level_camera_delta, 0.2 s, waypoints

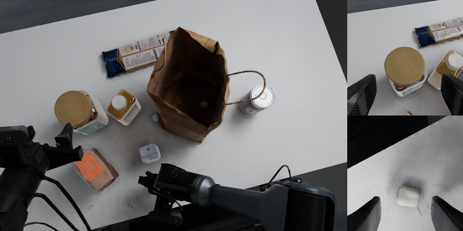R -6 756 -95, -3 98 -19, -97 2 22, 52. L -243 495 50, -5 72 69, 100 1 6, 69. Camera 791, 2 99 17, 100 -2 0

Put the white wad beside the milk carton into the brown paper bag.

R499510499500500501499 L500500500500500500501
